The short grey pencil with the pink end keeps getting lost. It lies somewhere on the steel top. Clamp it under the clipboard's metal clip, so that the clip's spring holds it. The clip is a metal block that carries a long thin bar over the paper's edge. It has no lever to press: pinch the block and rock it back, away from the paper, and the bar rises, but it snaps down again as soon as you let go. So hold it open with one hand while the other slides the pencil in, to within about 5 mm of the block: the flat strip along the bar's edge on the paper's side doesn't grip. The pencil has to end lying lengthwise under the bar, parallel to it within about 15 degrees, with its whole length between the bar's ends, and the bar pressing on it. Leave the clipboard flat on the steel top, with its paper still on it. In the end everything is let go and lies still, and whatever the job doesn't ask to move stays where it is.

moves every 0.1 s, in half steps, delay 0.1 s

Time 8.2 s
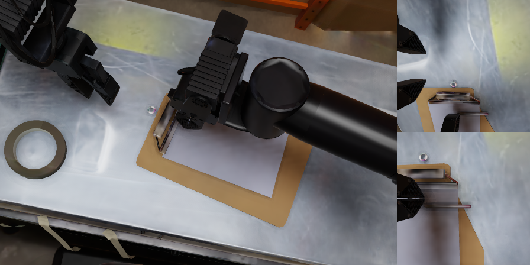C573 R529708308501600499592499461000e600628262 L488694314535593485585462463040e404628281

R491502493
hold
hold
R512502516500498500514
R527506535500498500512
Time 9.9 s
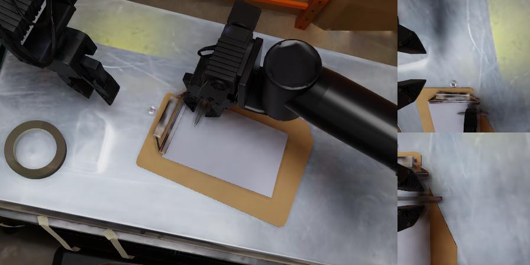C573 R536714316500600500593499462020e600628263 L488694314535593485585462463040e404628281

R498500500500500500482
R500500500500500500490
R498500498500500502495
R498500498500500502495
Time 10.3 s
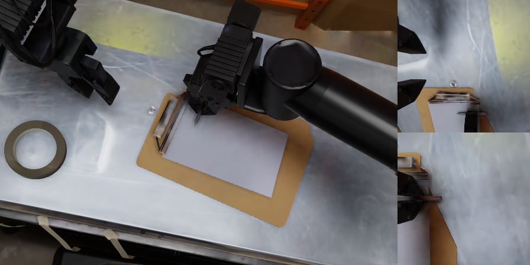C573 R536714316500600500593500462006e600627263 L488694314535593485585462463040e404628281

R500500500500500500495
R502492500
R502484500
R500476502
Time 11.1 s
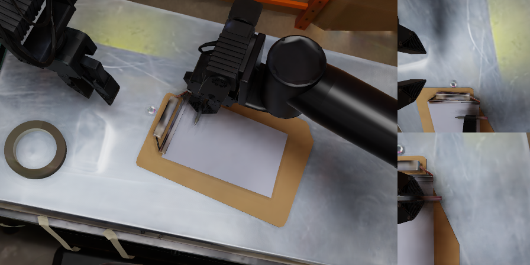C573 R536710316500600500593500463006e600626263 L488694314535593485585462463040e404628281

R500496502
hold
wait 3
R490502483
R479502469
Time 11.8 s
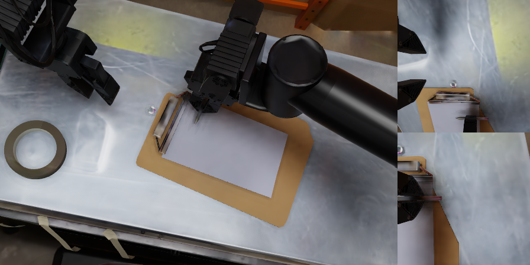C573 R535709316500600500593500462006e601626263 L488694314535593485585462463040e404628281

R474504459500500500495
R474506459
R479514465500502500495
R484522472
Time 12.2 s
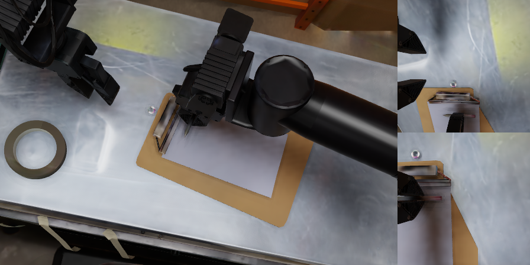C573 R530710308500600501592500461006e601627262 L488694314535593485585462463040e404628281

R493522483
R497518492
R500512498
R500510500e497490505
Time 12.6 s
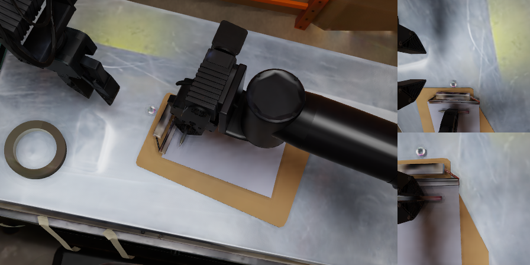C573 R529713306500600500592500461006e601629262 L488694314535593485585462463040e404628281

R500508500500500500514e497488505
R502502502500500500512
R500502502500500500509
hold
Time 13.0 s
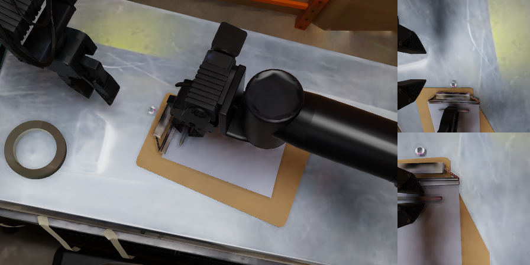C573 R529713306500600500592500460015e601628262 L488694314535593485585462463040e404628281

hold
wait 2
R498488500
R500474500
R506476497506500513500 Le498488502
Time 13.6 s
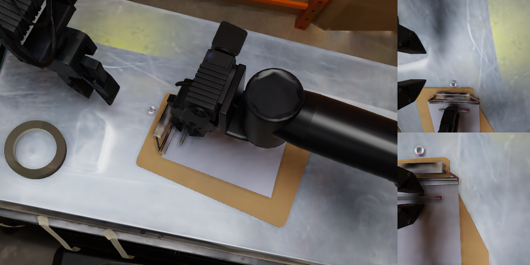C573 R529712306500600500592500461016e602627261 L488694314535593485585462463040e404628281

R514486496512500529500 Le498488502
R523494491513502533495
R521494489512502531495
R521494489512500531494 L521510495503500508500
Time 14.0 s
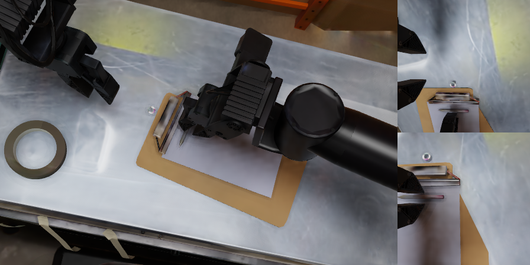C573 R531709305478597510589524462013e614627251 L488694314535593486585462463040e405627282

R521496489513500533500e556518423 L542520494506502515500
R523496491512502529500e548518426 L564522485507506517493
R519498489510502527500 L571522486507504519493
R513498492507502519500 L557516486506504515495
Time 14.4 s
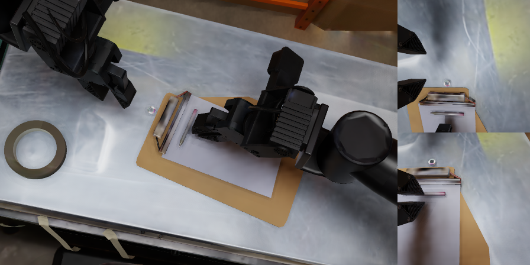C573 R533708304457588519581547466010e624629237 L497698314522597491589476462036e412628286

R517500493507502519500 L557516488506504515493
R511496494509500521500 L556518494507500517494
R519500493507502517500 L557516490506502513495e563482529
R512500496503502510500 L533508493505502507500e537472521
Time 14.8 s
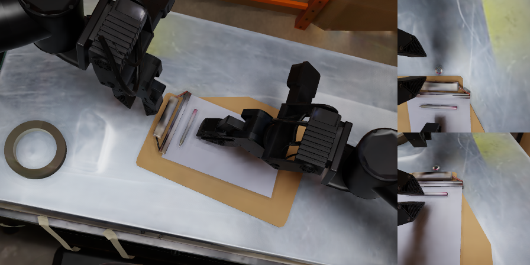C573 R535707303445580523574560469010e628629230 L508702312512599494591487461030e423629291

R512502498503502508490 L522506501505502509500
R506498499505500509490 L523510503505500509500
R512500498505502507495 L526512496503500508500
R508500499503502508500 L520512497503500506500e530480512
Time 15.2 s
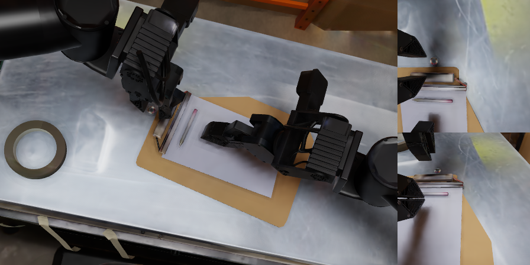C573 R537707302440576526570565470000e629629226 L512704312506600497592494461029e430626294

R506500497501500506500 L518510497503500506500e526474510
R508500499503500506500 L513506504505500505500
R508500501503500506500 L512506502503500506500
R508500499503502504500 L512508500503500506500
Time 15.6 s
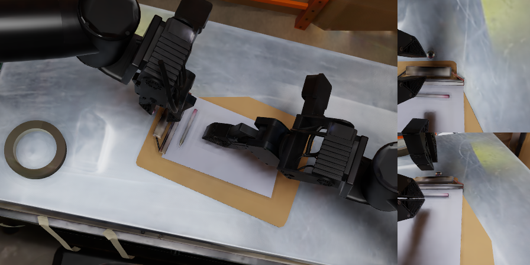C573 R537706302436572527566569472000e630629224 L515706311502600499592498462029e434624295

R506500499503502504500 L514506500e523480507
R504500499 L506504501e515478506
R504500499 L499500506
R504500501
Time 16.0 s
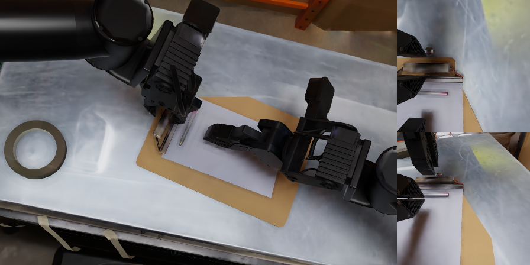C573 R538706302435571528565571472000e630629223 L516706311501600499592499462029e437622296

hold
hold
hold
hold
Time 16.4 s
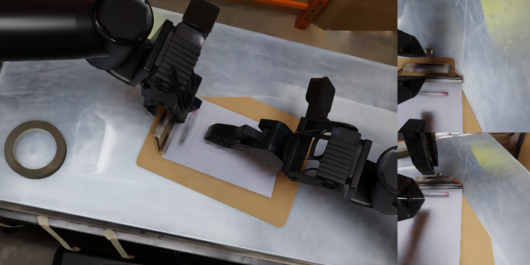C573 R538706302435571528565571472000e630629223 L516707311501600500592499462029e437622296

hold
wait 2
L504514499500500502500
L506528497
L503530493
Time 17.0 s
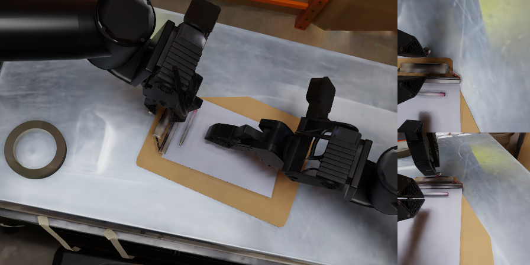C573 R538706302435571529565571472000e630629223 L517709312500600501592500462029e438622296

L499524494
L499516496
L499510496
L500506498500502500471e504490501
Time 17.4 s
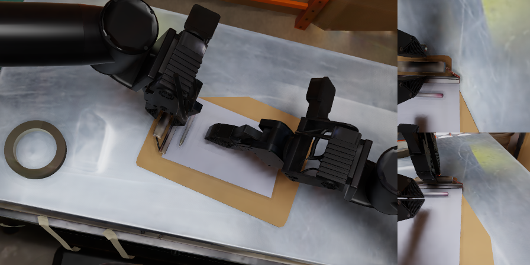C573 R538706302435571529565571472000e630629223 L517712311500600500592500462029e439624296

L500504498500502500471e504488501
L496502501500500502481
L496502499500500502483
L496502499500500502483
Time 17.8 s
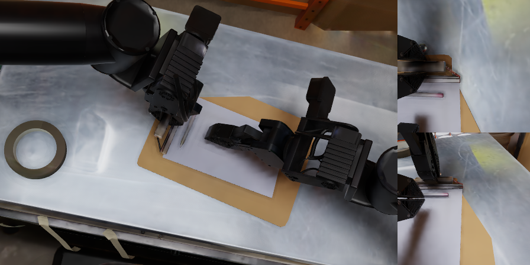C573 R538706302435571529565571472000e630629223 L517712311500600500592500461018e439623296

L498502498500500500483
L498502500497500492490
L498500498492500483490
R498502500501500504500 L496500501488498473490
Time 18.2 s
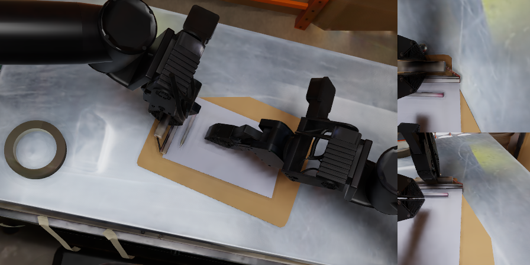C573 R538706302435571529565571472000e630629223 L518712311506600498592494461018e436623296

R496504501503500506500 L496500501485498468490
R492510503503500510500 L494500501485498466490
R489512506504500514500 L494500501486498470490
R490514501501500510500 L494500501489498479490
